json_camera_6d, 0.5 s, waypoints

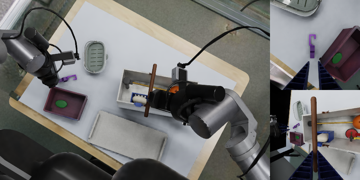R 49 32 913, -49 -14 86, 82 25 51, 11. L -293 -47 1084, 14 22 97, 33 91 -26, 23. Camera 1125, 0 -20 -98
{"right": {"position": [0.049, 0.032, 0.913], "rotation": [0.289, -0.957, 0.012, 0.824, 0.255, 0.507], "gripper": 0.011}, "left": {"position": [-0.293, -0.047, 1.084], "rotation": [0.934, -0.354, -0.054, 0.330, 0.908, -0.256], "gripper": 0.023}}

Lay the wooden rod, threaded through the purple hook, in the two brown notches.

{"right": {"position": [0.049, 0.032, 0.912], "rotation": [0.289, -0.957, 0.012, 0.824, 0.255, 0.507], "gripper": 0.000}, "left": {"position": [-0.293, -0.042, 1.133], "rotation": [0.933, -0.355, -0.055, 0.332, 0.910, -0.250], "gripper": 0.022}}
